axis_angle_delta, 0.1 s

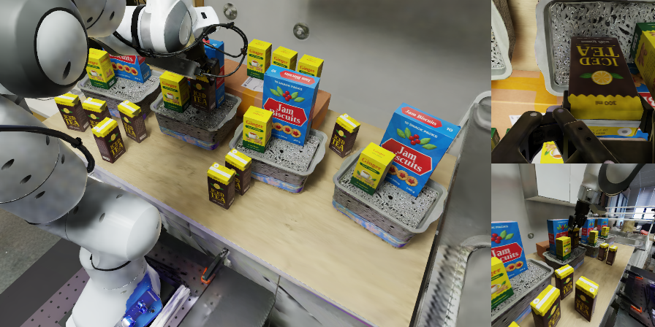R 505 137 227, 36 3 -93, -8 100 1, 61. Camera -161 -398 790, 59 34 -73, 52 -85 2

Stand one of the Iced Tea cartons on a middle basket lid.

position: 1.3 -0.2 -0.1; rotation: -0.31 -0.70 0.64 1.3; gripper: 2.2
